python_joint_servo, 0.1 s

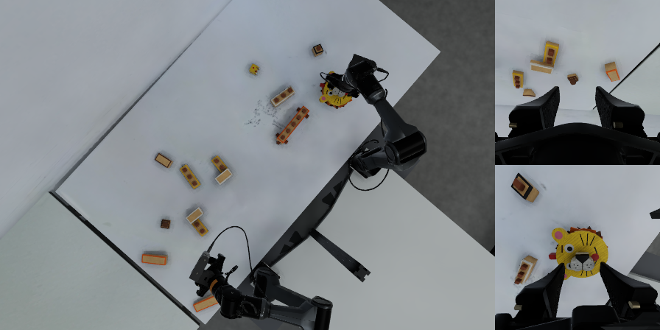R joints -24 83 -64 -1 70 48, 250 -408 112, 0 1 -100, -94 -35 0, 62. L joints 30 48 -41 -16 53 27, 212 369 167, 55 11 -83, -19 98 0, 50. Camera 284 52 1340, 3 -3 -100, -75 -66 0
right.servo_j([-0.423, 1.457, -1.119, -0.013, 1.227, 0.830])
right.gripper.move(0.062)
left.servo_j([0.529, 0.840, -0.709, -0.277, 0.927, 0.463])
left.gripper.move(0.050)

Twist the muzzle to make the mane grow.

right.servo_j([-0.420, 1.458, -1.119, -0.003, 1.236, 0.823])
right.gripper.move(0.063)
